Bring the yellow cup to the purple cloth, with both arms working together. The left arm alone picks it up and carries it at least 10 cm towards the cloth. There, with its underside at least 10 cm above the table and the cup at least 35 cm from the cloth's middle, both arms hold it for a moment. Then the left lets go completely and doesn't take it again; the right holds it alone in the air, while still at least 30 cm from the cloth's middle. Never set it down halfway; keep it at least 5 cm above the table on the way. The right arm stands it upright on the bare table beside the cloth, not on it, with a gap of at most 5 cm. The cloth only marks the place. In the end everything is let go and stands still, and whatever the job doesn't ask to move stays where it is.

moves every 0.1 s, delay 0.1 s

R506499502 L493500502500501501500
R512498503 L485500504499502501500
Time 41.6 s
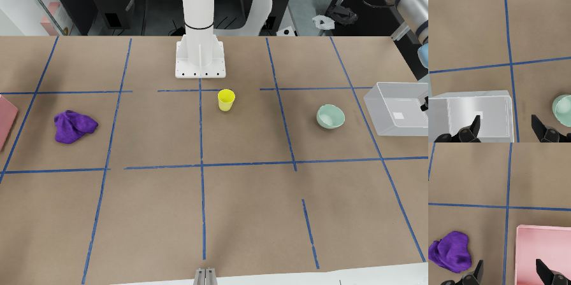C566 R295651341507599490401506490088 L705646349507600503400507506088

R522496506 L472499507498504502500
R530495508 L460499510497506503500
R541493511501500500500 L446499514496509505500
R549492513 L435499518495512506500
R560491517502501499500 L421499522493516509500
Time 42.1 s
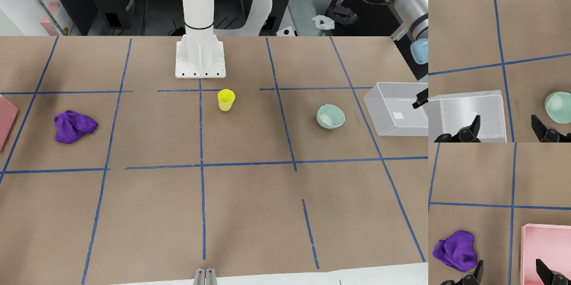C566 R300650343507599490401506490088 L698646351505600501401505510088

R568490519 L410499525491519510500
R577490522502501499500 L400500528489523513500
R584489524502501498500 L394500530488526514500
R589489525503501498500 L391501532487529516500
R592489526503501498500 L389502533486530517500
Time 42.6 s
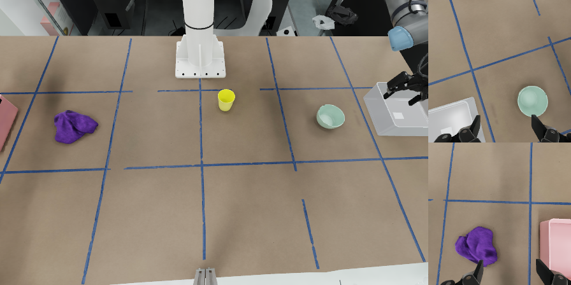C566 R322647349508599492401507491088 L669646359492599491405496531088

R593490527503502498500 L390503534485531517500
R594491527503502498500 L391504534485532518500
R595491527503502498500 L393505534485532518500
R595492527503502498500 L394506534485533518500
R596492527503501498500 L395507534485533518500
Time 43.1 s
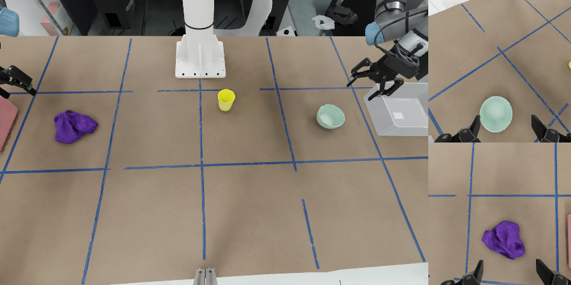C566 R350644356510599495401510493088 L637648368471594482422487561088

R596493527503501498500 L396508534485533518500
R595494527503501498500 L395511534485532518500
R593495526503501499500 L394512534485532518500
R587496525503501499500 L392515533485532518500
R582497524 L391517533486531518500
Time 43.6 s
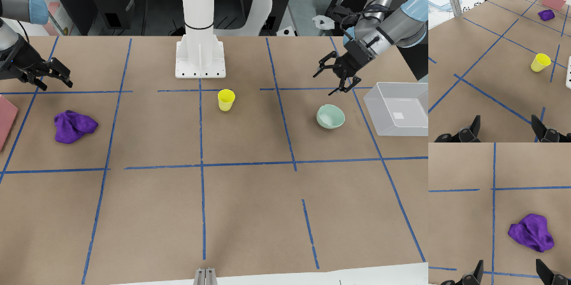C566 R379643364512599498401512494088 L605651378448584482450487586088

R573498521 L391520532486530517500
R565498519502501499500 L390523531487528516500
R555498516 L394526529488525514500
R547499513 L398528526490522513500
R536499510 L409530522492518511500
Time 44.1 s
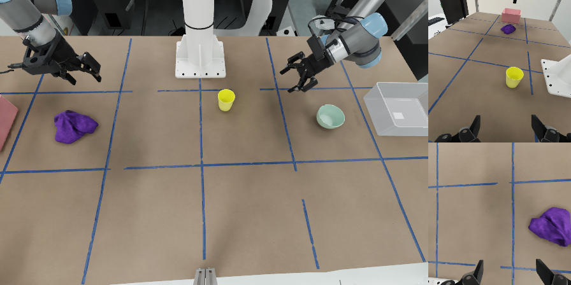C566 R400642370512599500401512495088 L573657387431571490480494598088

R528499508 L418530518493515509500
R519499506 L432529513495510506500
R512499504 L443528509497507504500
R507499502 L457523506498504502500
R504499501 L467520503
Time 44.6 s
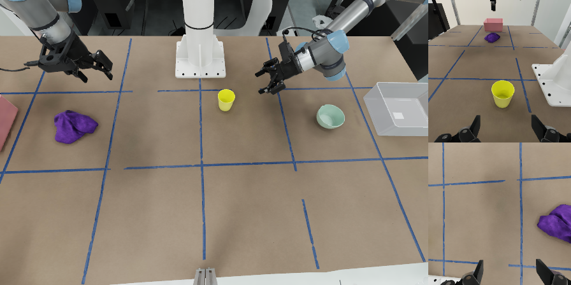C566 R408642372513599501401513496088 L549666392424565496495500600088

R502499500 L479514502
L487509501
L493505501
L496503501
L498501500
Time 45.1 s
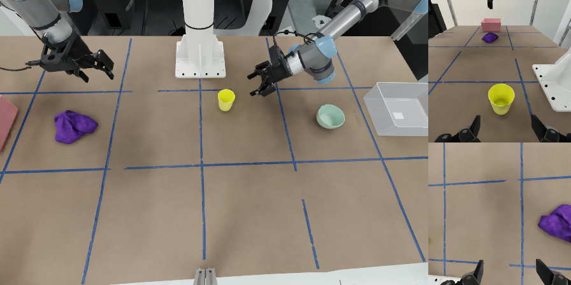C566 R409642372513599501401513496088 L543670393423564497496500600088

hold
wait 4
L496505499
L491510498
L483518497
L476525496
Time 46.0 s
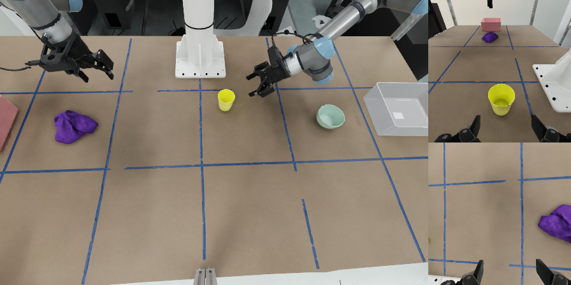C566 R409642372513599501401513496088 L542671392423564497496500600088

L467533496
L460539495
L457540496
L456540497
L460535498
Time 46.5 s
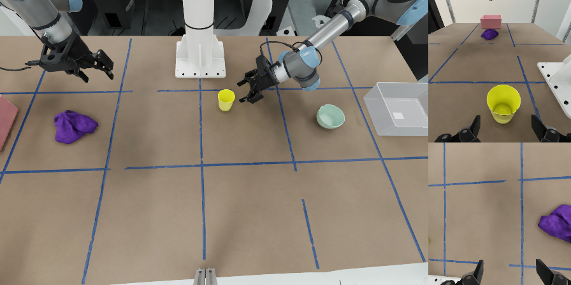C566 R409642372513599501401513496088 L532681391423564497496500600088

L464531498
L470524499
L476520499
L483514500500500500460
L489509500500500500460
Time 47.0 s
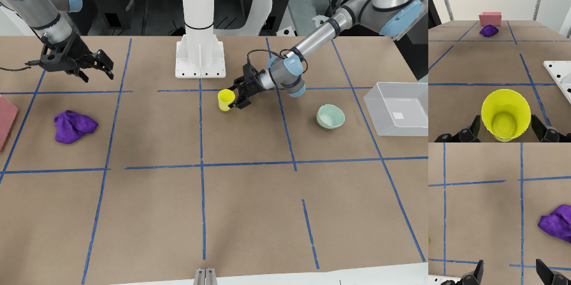C566 R409642372513599501401513496088 L522690390423564497496500600088

L493505500500500500460
L496503500
L498501500500500500460
L499501501500500500460
L500501501500500500460
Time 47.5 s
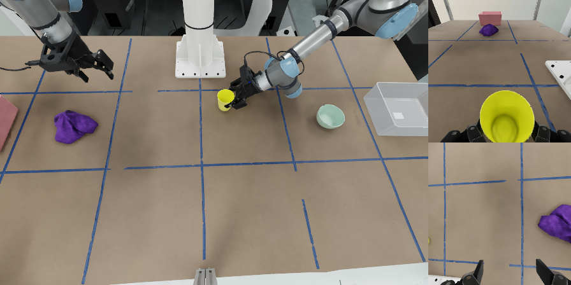C566 R409642372513599501401513496088 L520691390423564497496500600073

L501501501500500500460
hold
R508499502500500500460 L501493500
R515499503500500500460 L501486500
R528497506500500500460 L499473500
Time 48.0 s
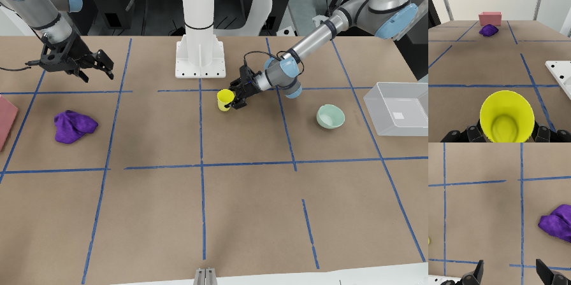C566 R409642372513599501401513496088 L519691390423564497496500600073

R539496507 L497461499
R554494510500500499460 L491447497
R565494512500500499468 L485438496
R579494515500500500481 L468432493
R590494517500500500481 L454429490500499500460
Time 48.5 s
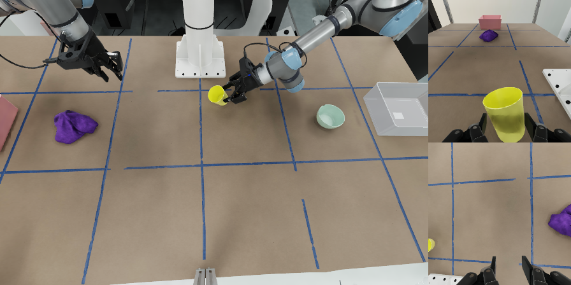C566 R422641374513599501401513496043 L517680390423564497496500600066

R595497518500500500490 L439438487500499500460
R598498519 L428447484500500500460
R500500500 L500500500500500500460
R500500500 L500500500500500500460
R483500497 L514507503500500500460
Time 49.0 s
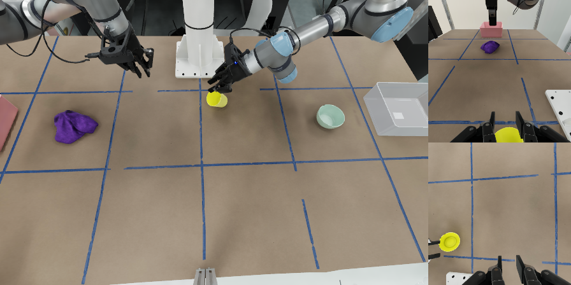C566 R444640378513599501401513496029 L503665388423564497496500600032

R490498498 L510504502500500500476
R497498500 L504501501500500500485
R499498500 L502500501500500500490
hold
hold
